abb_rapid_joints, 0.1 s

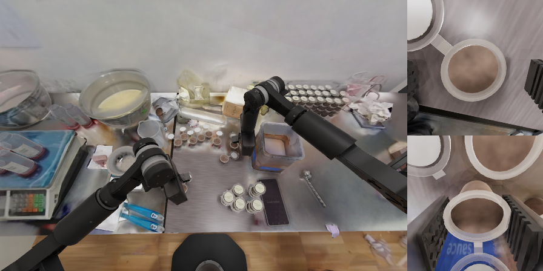R joints -35 97 45 -35 25 89 -53, 591 -140 42, -2 -15 -99, 100 -9 0, 38. L joints -106 -94 141 -94 -21 103 10, 420 127 33, -12 -17 -98, -91 -38 18, 80. Camera 293 46 631, 52 -1 -85, -1 -100 1
T_ROB_R: MoveAbsJ [-35.4,97.4,44.8,-35.4,24.8,89.4,-53.4], vmax, fine, tool0;
T_ROB_R: g_MoveTo 37.5;
T_ROB_L: MoveAbsJ [-105.7,-94.3,140.5,-94.2,-21.5,103.2,10.3], vmax, fine, tool0;
T_ROB_L: g_MoveTo 80.0;

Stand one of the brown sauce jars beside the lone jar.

T_ROB_R: MoveAbsJ [-35.1,96.8,44.4,-37.9,25.3,91.3,-52.5], vmax, fine, tool0;
T_ROB_R: g_MoveTo 26.1;
T_ROB_L: MoveAbsJ [-111.2,-96.8,135.0,-84.5,-30.6,105.8,14.5], vmax, fine, tool0;
